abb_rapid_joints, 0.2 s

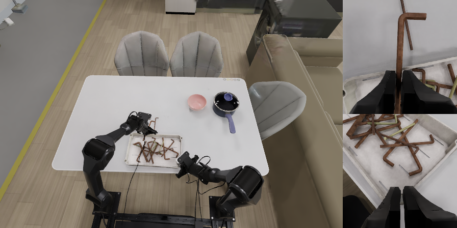R joints 46 86 -15 1 -21 -2, 203 -80 54, 48 50 -72, 72 -69 0, 2. L joints -23 109 -71 1 39 -10, 379 128 69, 27 -10 -96, -27 -96 2, 6. Camera -140 -42 1045, 56 2 -83, 4 -100 0
T_ROB_R: MoveAbsJ [46.1,86.0,-15.2,1.4,-20.8,-1.5], vmax, fine, tool0;
T_ROB_R: g_MoveTo 1.7;
T_ROB_L: MoveAbsJ [-23.3,109.0,-70.9,1.2,39.3,-9.8], vmax, fine, tool0;
T_ROB_L: g_MoveTo 6.4;

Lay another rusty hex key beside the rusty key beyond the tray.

T_ROB_R: g_MoveTo 2.5;
T_ROB_L: MoveAbsJ [-24.4,117.8,-86.5,0.1,49.6,-16.3], vmax, fine, tool0;
T_ROB_L: g_MoveTo 0.0;
